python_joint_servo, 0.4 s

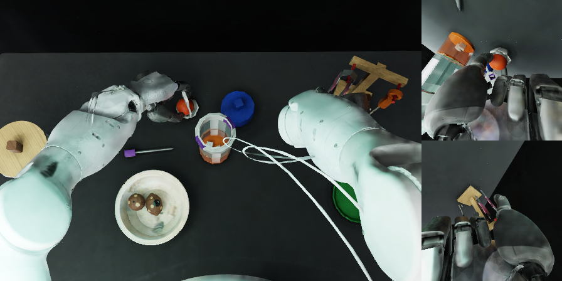R joints 131 5 -85 90 68 -54 -24, 526 -268 149, 42 2 -91, 28 95 15, 60, tips -60 -56 201, -57 -128 201, -26 -72 102, -8 -80 92, 10 -87 83. L joints 91 -18 -52 49 -49 -18 23, 562 78 36, -7 -43 -90, 97 -25 5, 33, tips -45 77 193, -46 122 194, -23 77 100, -6 82 91, 13 89 80. Camera 243 18 951, 24 -1 -97, -3 -100 0
right.servo_j([2.284, 0.092, -1.475, 1.571, 1.191, -0.935, -0.419])
right.gripper.move(0.060)
right.move_thumb(-0.060, -0.056, 0.201)
right.move_index(-0.057, -0.128, 0.201)
right.move_middle(-0.026, -0.072, 0.102)
right.move_ring(-0.008, -0.080, 0.092)
right.move_little(0.010, -0.087, 0.083)
left.servo_j([1.581, -0.311, -0.904, 0.853, -0.849, -0.311, 0.408])
left.gripper.move(0.033)
left.move_thumb(-0.045, 0.077, 0.193)
left.move_index(-0.046, 0.122, 0.194)
left.move_middle(-0.023, 0.077, 0.100)
left.move_ring(-0.006, 0.082, 0.091)
left.move_little(0.013, 0.089, 0.080)

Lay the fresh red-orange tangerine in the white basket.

right.gripper.move(0.062)
left.servo_j([1.558, -0.293, -0.900, 0.827, -0.847, -0.316, 0.404])
left.gripper.move(0.000)
